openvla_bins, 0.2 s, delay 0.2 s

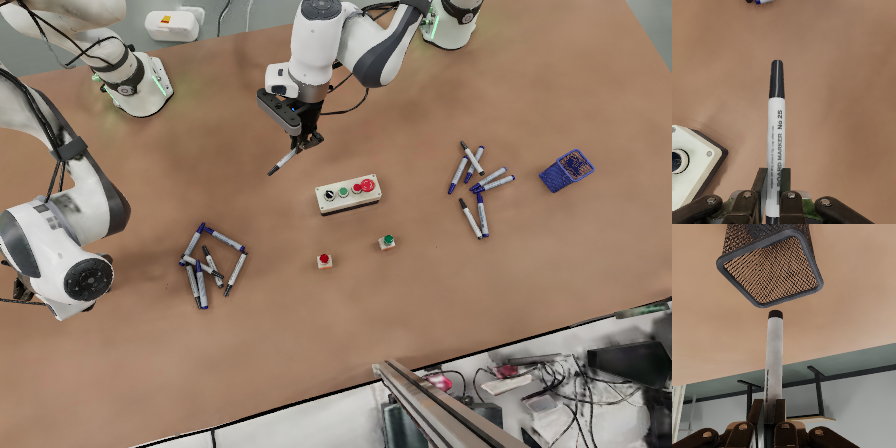R -673 93 735, -82 3 58, -18 94 -30, 12. L -100 -198 870, -23 48 85, -71 -67 19, 13. Camera 951, 0 -27 -96

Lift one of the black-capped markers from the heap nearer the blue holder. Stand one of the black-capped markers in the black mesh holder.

123 127 137 128 128 128 0 128 128 128 128 128 128 1
